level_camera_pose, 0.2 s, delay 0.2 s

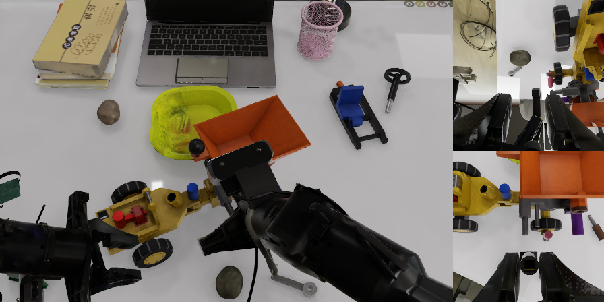R 30 567 276, -19 86 47, 91 -2 42, 17. L -129 579 223, 71 68 18, -19 -5 98, 30. Camera 726, 0 83 56, 100 0 0
R507642319481586547591498542017 L468645306571568518481495598030

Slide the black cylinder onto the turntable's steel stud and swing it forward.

R506643320479586547591499542000 L468645306571568518481495598031
